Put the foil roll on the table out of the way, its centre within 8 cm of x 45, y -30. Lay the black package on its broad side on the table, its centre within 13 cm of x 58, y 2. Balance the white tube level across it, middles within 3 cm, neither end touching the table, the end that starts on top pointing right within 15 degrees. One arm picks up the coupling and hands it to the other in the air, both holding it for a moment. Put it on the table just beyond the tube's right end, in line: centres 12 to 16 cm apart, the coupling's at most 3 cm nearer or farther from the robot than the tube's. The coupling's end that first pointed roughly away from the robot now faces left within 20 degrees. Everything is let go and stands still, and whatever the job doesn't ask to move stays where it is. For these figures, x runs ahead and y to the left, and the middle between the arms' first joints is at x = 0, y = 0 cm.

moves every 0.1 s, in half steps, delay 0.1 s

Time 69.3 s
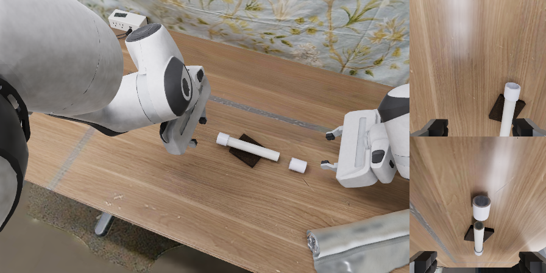C558 R575664343431568525466500406074e593555240 L498656351532594488534501594059e449533271

hold
hold
hold
hold
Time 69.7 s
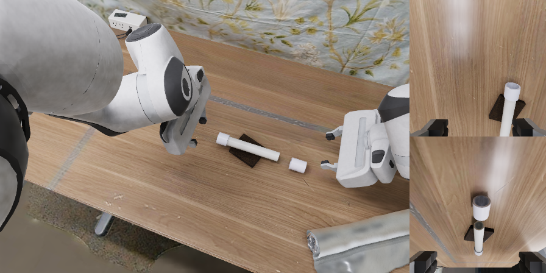C558 R575664343431568525466500406074e593555240 L498656351532594488534501594059e449533271

hold
hold
hold
hold
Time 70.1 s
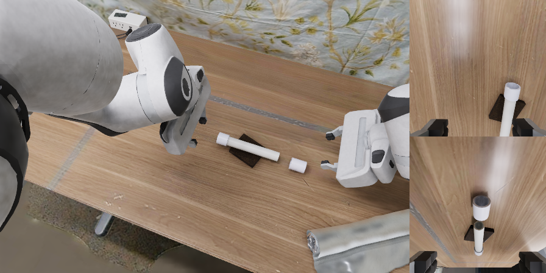C558 R575664343431568525466500406074e593555240 L498656351532594488534501594059e449533271

done
